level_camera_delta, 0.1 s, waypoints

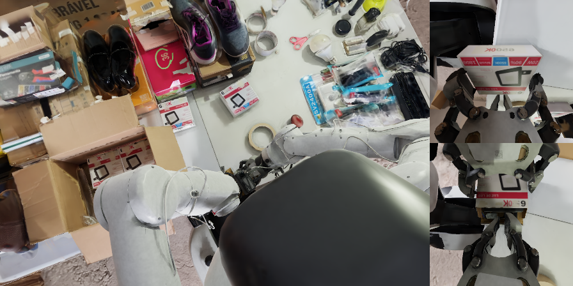R 76 1040 42, -64 64 -43, -56 0 83, 10. L 14 1048 -1, 0 100 0, -56 1 83, 118. Camera 1069, 0 99 16, 100 0 0

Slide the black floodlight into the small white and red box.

R494502494500500499499 L500500500500499500495
